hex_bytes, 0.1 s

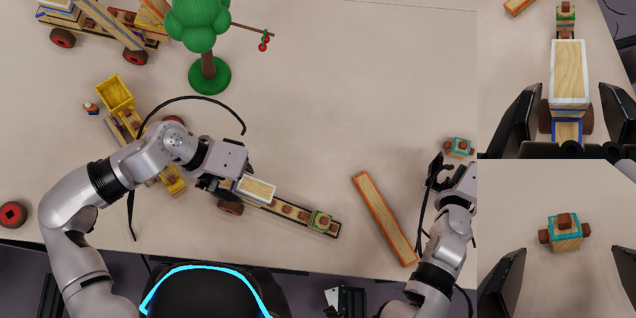R 420 873 233, 38 42 82, 91 2 -42, 70. L 10 782 173, 69 68 -25, -35 1 -94, 48. Camera 917, 0 96 27, 100 0 0

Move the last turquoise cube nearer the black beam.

81B8088457FC80E8012D48008008008008008006E2
